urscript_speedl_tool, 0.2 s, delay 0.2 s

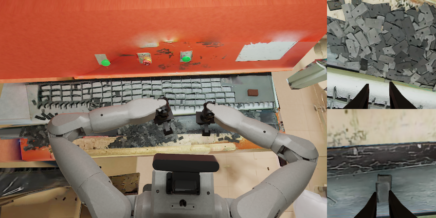R 226 1264 428, -1 100 1, -100 -1 3, 15. L -6 1174 407, 0 100 1, -95 0 -31, 25. Camera 1351, 0 93 38, 100 0 0

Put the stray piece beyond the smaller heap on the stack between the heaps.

speedl(in_tool([-0.003, 0.002, 0.002, 0.00, 0.00, 0.00]), a=5) # right
rq_move(225) # right
speedl(in_tool([0.000, 0.000, 0.000, 0.00, 0.00, 0.00]), a=5) # left
rq_move(181) # left
